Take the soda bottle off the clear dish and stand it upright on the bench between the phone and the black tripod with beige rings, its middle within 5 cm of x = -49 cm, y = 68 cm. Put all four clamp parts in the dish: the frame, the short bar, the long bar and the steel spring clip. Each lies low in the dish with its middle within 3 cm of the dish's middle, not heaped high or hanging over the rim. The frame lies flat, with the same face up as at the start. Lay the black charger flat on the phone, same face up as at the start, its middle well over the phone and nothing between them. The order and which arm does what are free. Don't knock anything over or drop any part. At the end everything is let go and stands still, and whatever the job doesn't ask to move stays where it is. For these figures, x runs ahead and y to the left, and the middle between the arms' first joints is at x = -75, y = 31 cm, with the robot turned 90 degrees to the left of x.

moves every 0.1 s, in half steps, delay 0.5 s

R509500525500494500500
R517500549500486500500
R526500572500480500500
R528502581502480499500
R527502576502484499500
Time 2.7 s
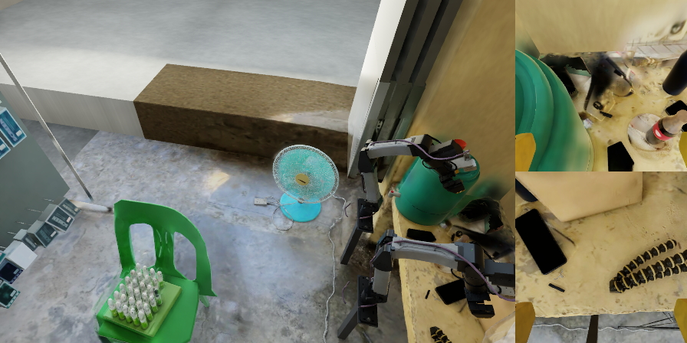C547 R689758343548587488478499402094 L713732454581556483478501402094

R529502575502484501500
R531504577501484502500
R534502580501482502500
R534494580501482498492
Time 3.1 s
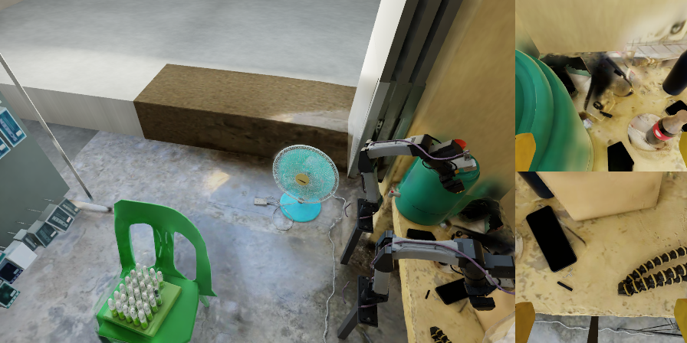C547 R692758353550587494489499401094 L713732454581556483478501402094

R534488580501484496492
R534486580501484496500
R535488582501482496500
R536490581501482496500
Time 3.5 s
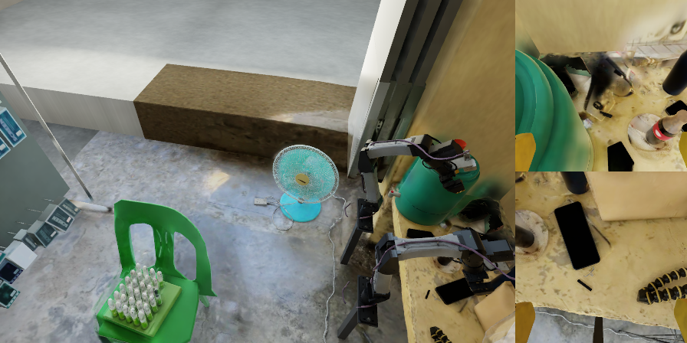C547 R696760367547588501503500400094 L713732454581556483478501402094

R535492582501482498500
R536490586501480498493
R536490586501480498493
R533492584501480498500
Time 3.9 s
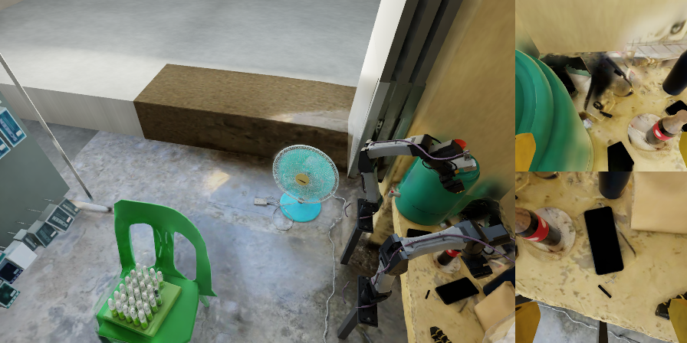C547 R702760381547588508516500401087 L713732454581556483478501402094

R534504580501482498500
R533512570501484498500
R531516560501488498500
R527510545501490498500
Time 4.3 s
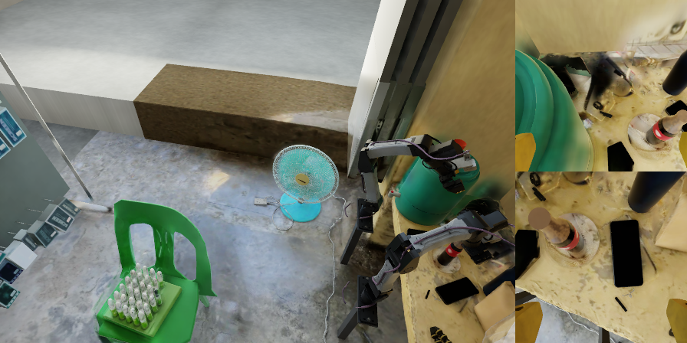C547 R707760395545588514528500404081 L713732454581556483478501402094

R523510533503494495500
R520510521503496495500
R519514518
R514520515
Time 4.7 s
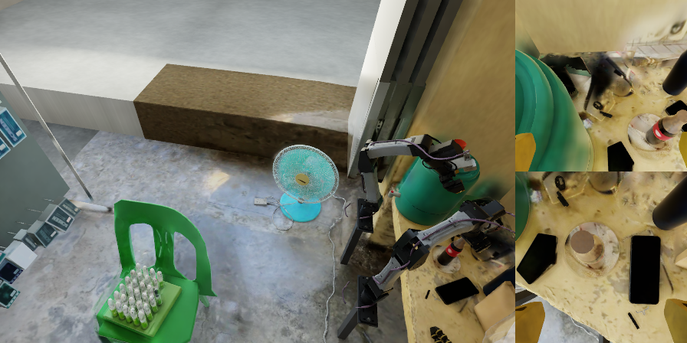C547 R712763406543589518537500407081 L713732454581556483478501402094

R512522515
R510524516
R510524514
R510524514
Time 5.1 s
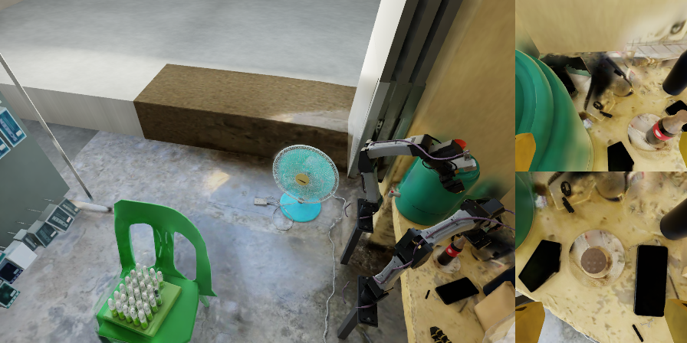C547 R715765409545588519539500408081 L713732454581556483478501402094

R508520514
R506516513
R503512512
R501510510
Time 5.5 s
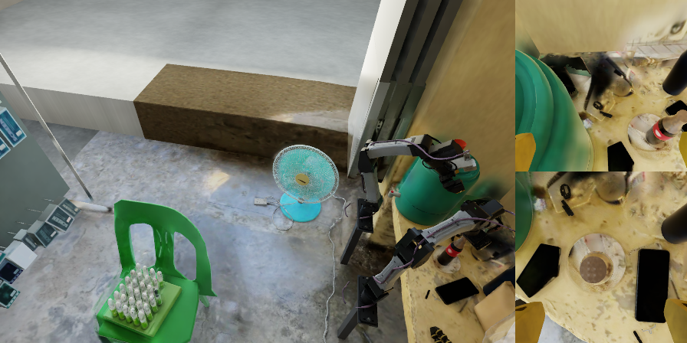C547 R717767409545587519539500408081 L713732454581556483478501402094

R501510510
R499510511
R498510509
R498506507
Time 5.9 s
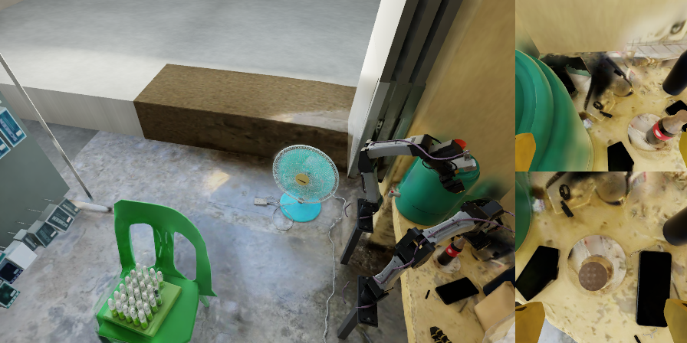C547 R718768410545587519539500408081 L713732454581556483478501402094

R499506504
R499506504
R499506504
R499506504
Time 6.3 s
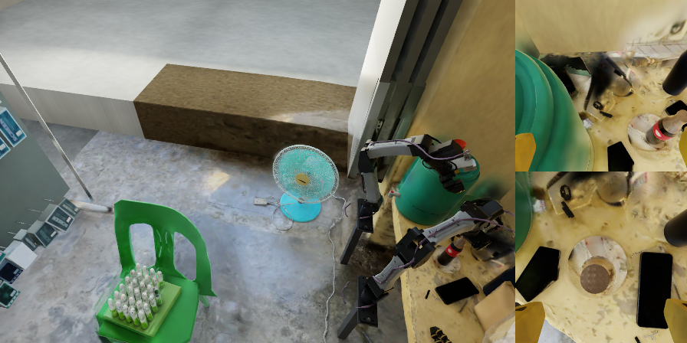C547 R718769411545587519539500408081 L713732454581556483478501402094

R499506504
R499506504
R499504504
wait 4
R506522507
R512544513
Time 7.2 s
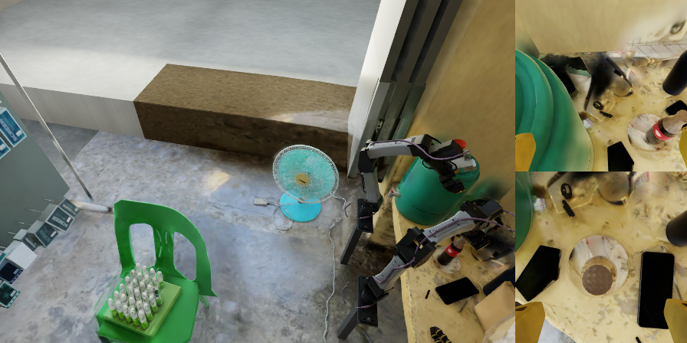C547 R718770411544588519539500408081 L713732454581556483478501402094

R519556516
R524550518
R529534515502502493500
R528524511502502493500
R521510507502504493460
R514502505503504495460
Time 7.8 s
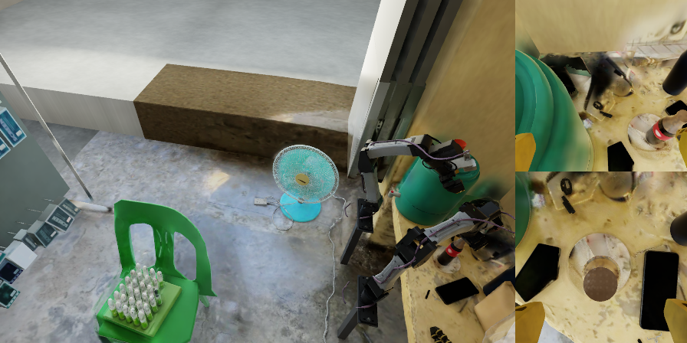C547 R718775412542589519540500408081 L713732454581556483478501402094

R509498502503504497460
R504498499501502498460
R502498499502502499468
R502498499502502499472
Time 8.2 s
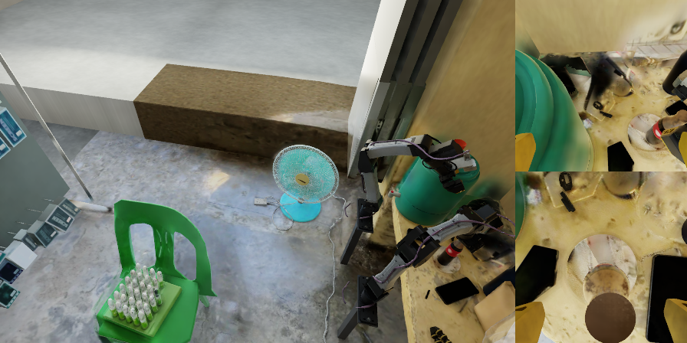C547 R721782415543588520541500409063 L713732454581556483478501402094

R502498499502502499473
R502498499502502499473
R509484502504502493490
R516468504507502488490
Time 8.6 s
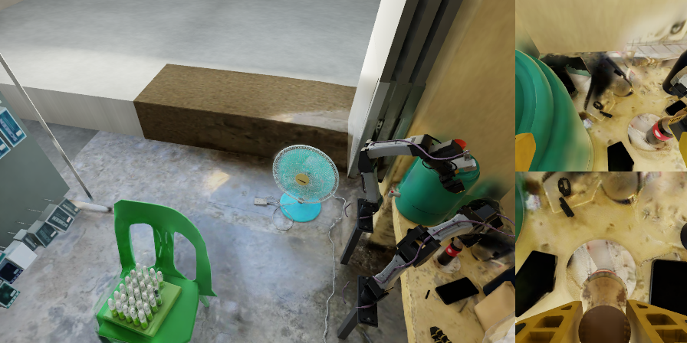C547 R722782415544588519540500409029 L713732454581556483478501402094

R521426507509502481490
R527386509512502474490
R523350500512504474490
R521358501513504472490
R509350489512506474490
R494390456509512481490
R482414426508520483490
R479432408507524481490
R478434396507528479490
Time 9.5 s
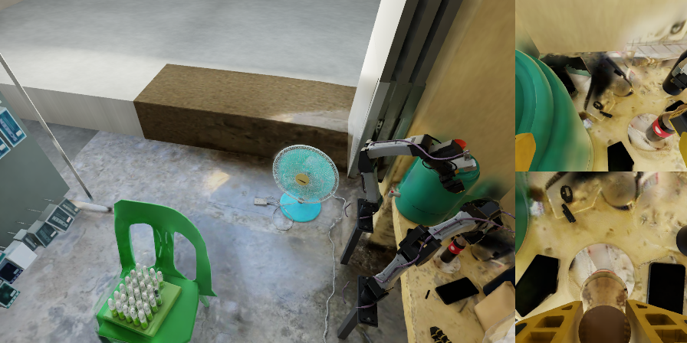C547 R725772416547586521540500408028 L713732454581556483478501402094

R483424397507528473490
R490422403506528469490
R498424430506522469490
R504428431506522469490
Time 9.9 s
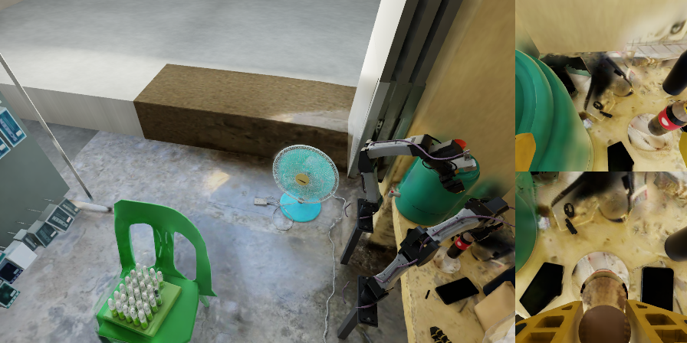C547 R724767412547586520537502407028 L713732454581556483478501402094

R506432424506524469490
R501436413506526469490
R503430429504522468490
R503428429503522466490
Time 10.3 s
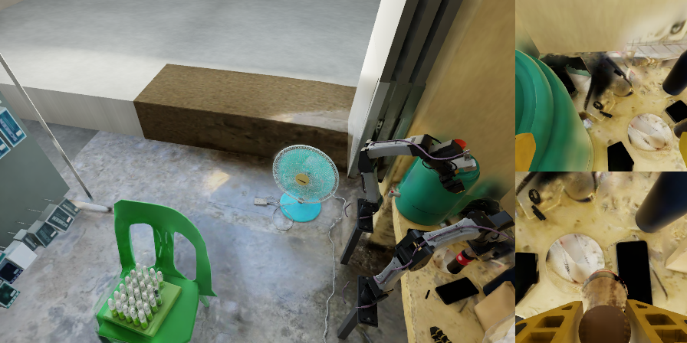C547 R719768394547587511521501402028 L713732454581556483478501402094

R505428426501522465490
R502432417501524466490
R504430431501520466490
R507430428499520467490
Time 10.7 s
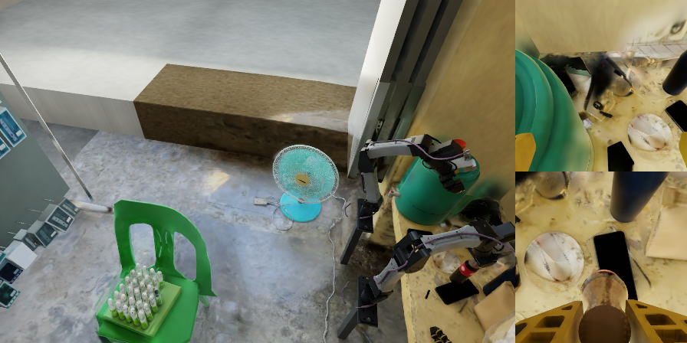C547 R718769381547588505509501400028 L713732454581556483478501402094

R506430424497520468490
R504432414497522468490
R504432431496518468490
R503434427494518469490
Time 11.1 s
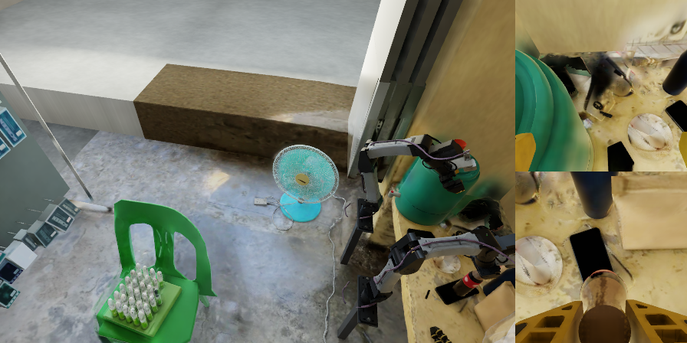C547 R716770370548587499497501400028 L713732454581556483478501402094

R504436424491518467490
R504440414491520467490
R506438430491516467490
R511460447489510468490
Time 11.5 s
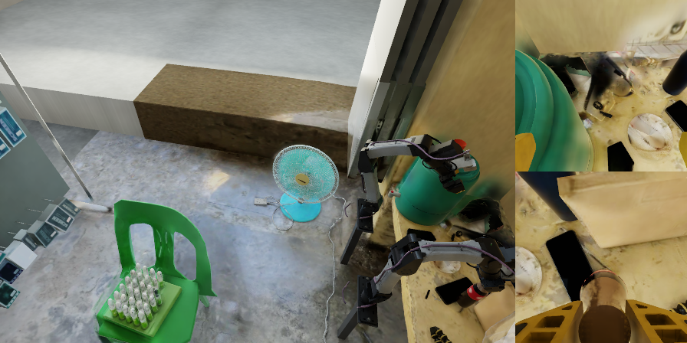C547 R715770358548587494484502401028 L713732454581556483478501402094

R517482462487504468490
R520494474489502468490
R519490478491500473490
R523474479491500473490
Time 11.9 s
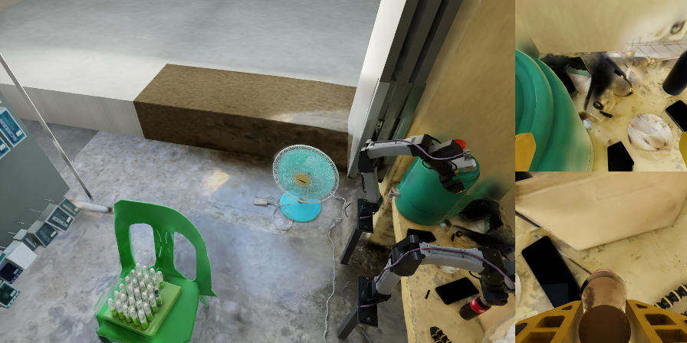C547 R713772346547587488473502404028 L713732454581556483478501402094

R524460483491498473490
R525470485492498477490
R523476485493498481490
R523482485494498485490
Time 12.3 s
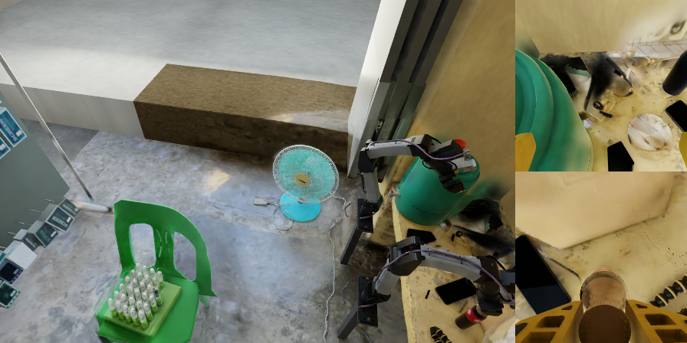C547 R711783344544589487470501405028 L713732454581556483478501402094

R523488485494498487490
R521494486495498491490
R519500487496498493490
R517506487497498495490
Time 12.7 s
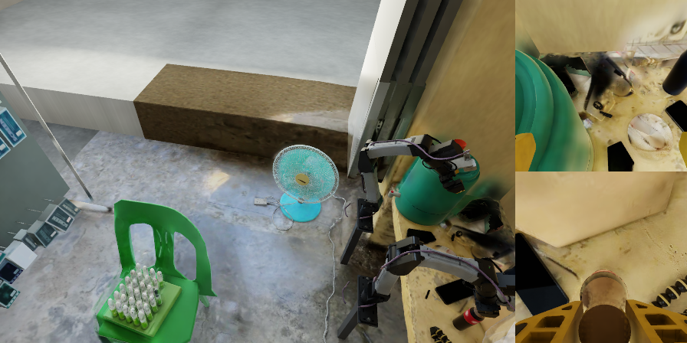C547 R711783344546588487470501405028 L713732454581556483478501402094

R517506487
R517506487
R517506487
R517506487
R516506490
R514506490
R514506490
R514506490
R512506491
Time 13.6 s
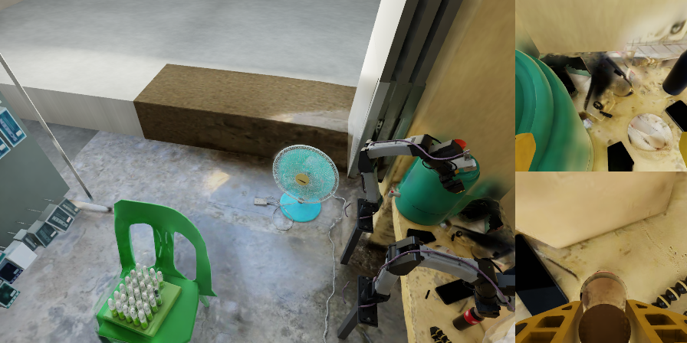C547 R711783343546588487470502405028 L713732454581556483478501402094

R512506491
R512508491
R512508491
R512506491
R512508491
R510506491
R510506491
R510508491
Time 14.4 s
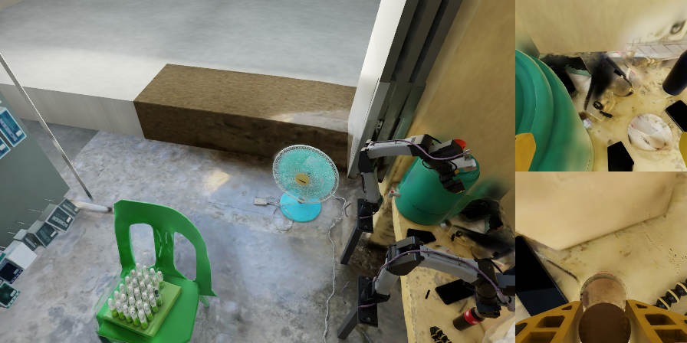C547 R711783343547587487471502404028 L713732454581556483478501402094

R510508491
R510508491
R510506491
R510506491
R510508491
R510508491498500499540
R510508491498500499540
R506506492498500501537
R497498495498500501508
R493492496
R493492496
R491492496
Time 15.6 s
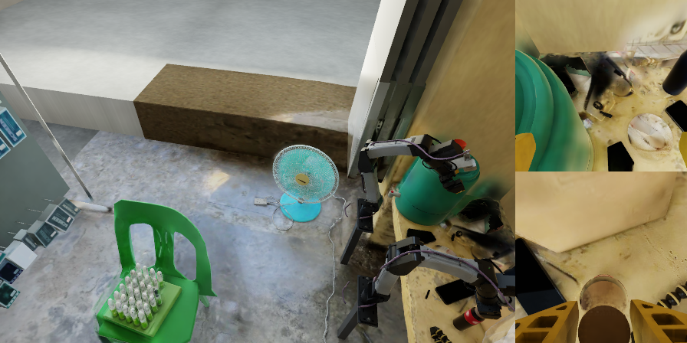C547 R713785343548587487471502404065 L713732454581556483478501402094

R491492496
R476470502
R460448507
R437434519499494502500
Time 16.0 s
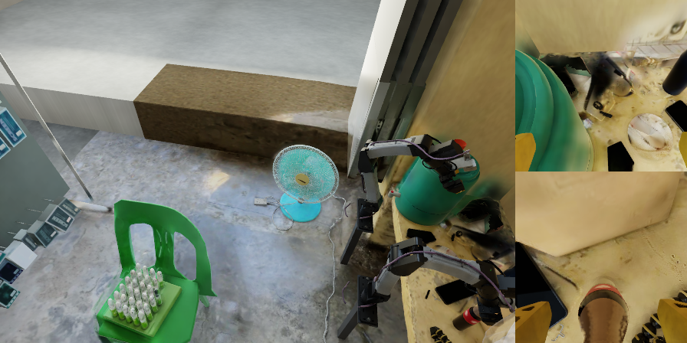C547 R714785342548587487471502404072 L713732454581556483478501402094

R419420530498488501500
R416424533498484501500
R417466539499474504492
R421510544500466508492
R427536545501464512495
R429550544503462512490
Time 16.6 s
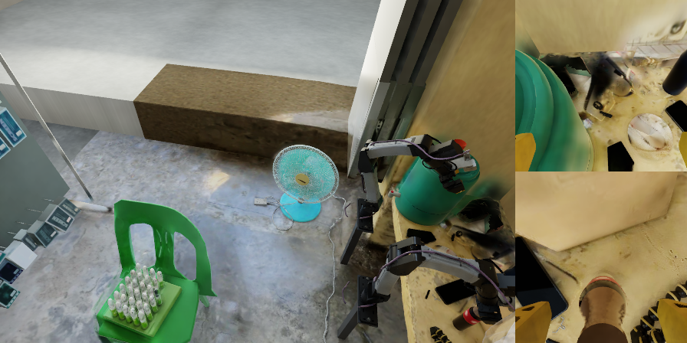C547 R711782343547587487472501404072 L713732454581556483478501402094

R437546544502458508490
R443538540501462504494
R449536543499456502491
R454538546498452501492
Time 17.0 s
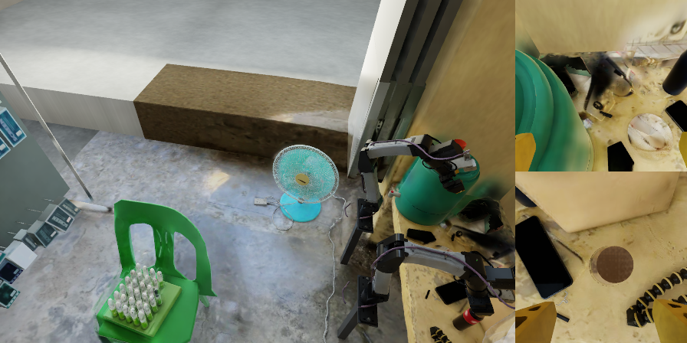C547 R699780350548588493485500401065 L713732454581556483478501402094

R464528537500460500500
R467530538501458502493
R472530541501452502493
R469540546499446502491
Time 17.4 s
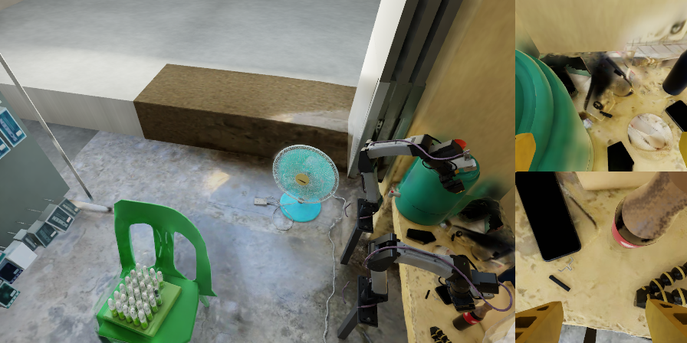C547 R691789354543590501500501400054 L713732454581556483478501402094

R470544550499440504494
R480538549499438502495
R490534546499438502500
R494538545499438502500
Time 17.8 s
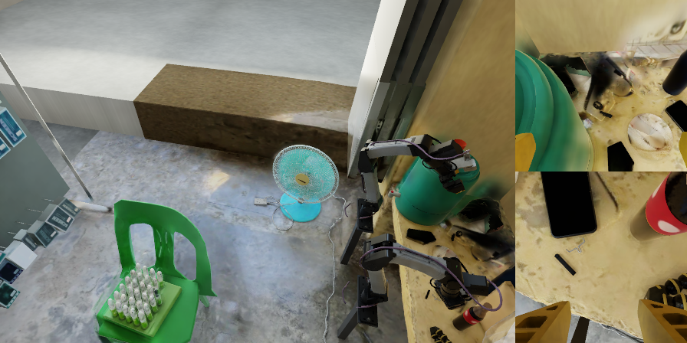C547 R686797359539592510521501402042 L713732454581556483478501402094

R494540545497438505500
R497546542499444504500
R502548539499450502500
R501544533501462502500
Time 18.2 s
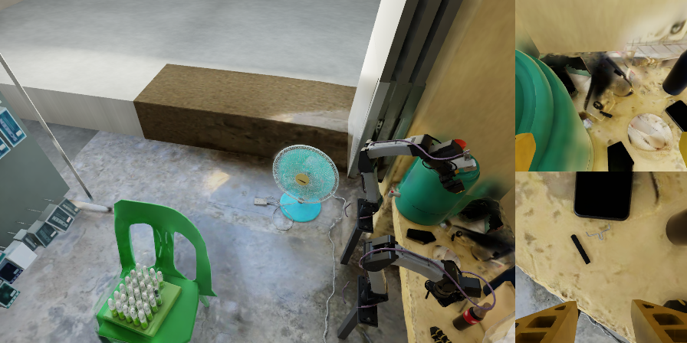C547 R683804364533593517544501410036 L713732454581556483478501402094

R503536526500474500500
R505526519502484499500
R504520515504490499500
R502518514504494501500
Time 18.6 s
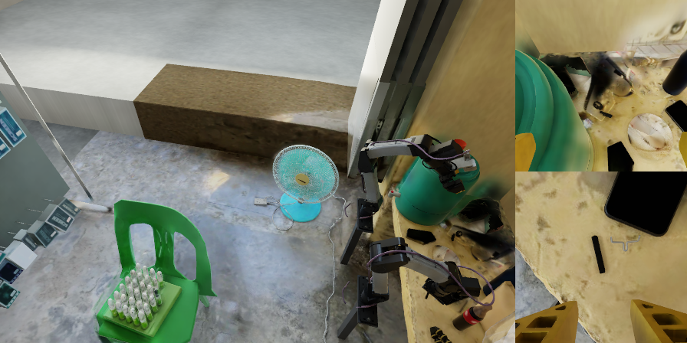C547 R685814370523594524569501428035 L713732454581556483478501402094

R498514515504494501500
R496512516505494503500
R494512516503496503500
R493512514503496505500
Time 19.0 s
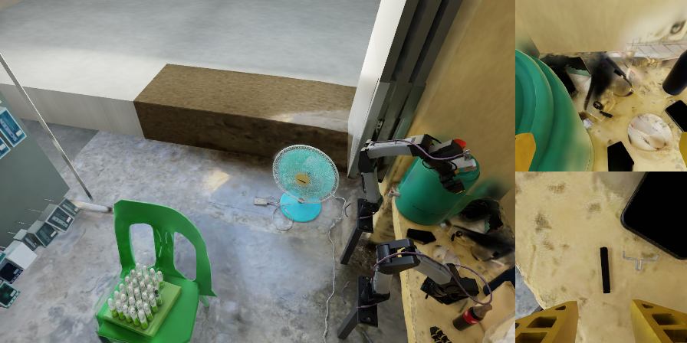C547 R687820373522595525576500435035 L713732454581556483478501402094

R492512515503496505500
R491506511503498505500
R486502510503498505500
R486498510503498505500
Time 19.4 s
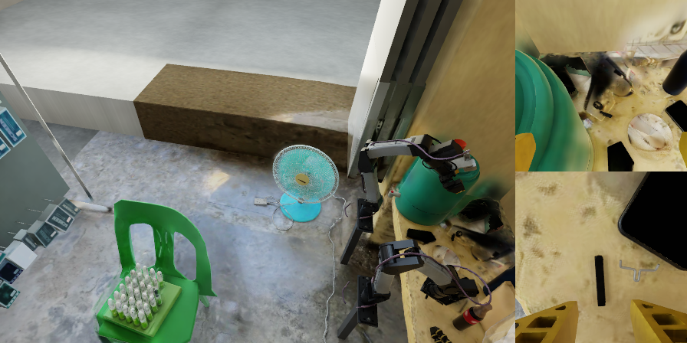C547 R688823373522594525576499435035 L713732454581556483478501402094

R484498509503498505500
R482498509504498507500
R482498509504500507500
R482496509504500507500
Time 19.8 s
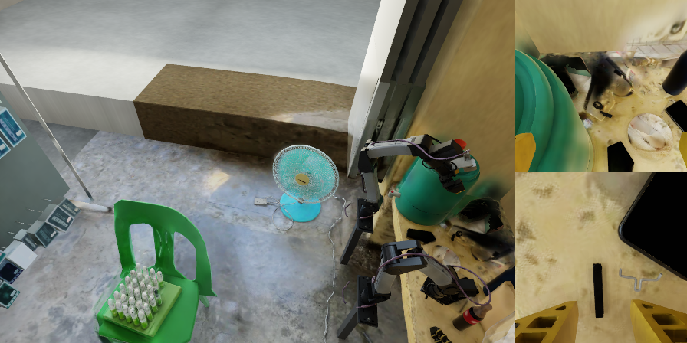C547 R689825374523594525577498436035 L713732454581556483478501402094

R482496509504500507500
R482498509504498507500
R482496509504498507500
R482496509504498507500
